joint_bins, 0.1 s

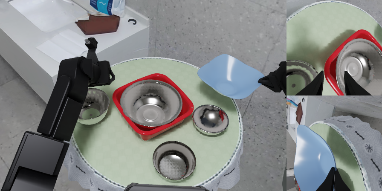R joints -51 22 -3 -50 -57 -14 75, 654 -350 138, 58 51 -64, -27 -62 -74, 1. L joints 44 -15 -18 80 42 16 -76, 613 159 163, 58 -38 -72, -15 -92 36, 31. Camera -15 26 769, 68 2 -74, 4 -100 1

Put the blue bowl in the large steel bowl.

129 128 129 123 128 123 128 0 129 128 127 128 128 127 128 81
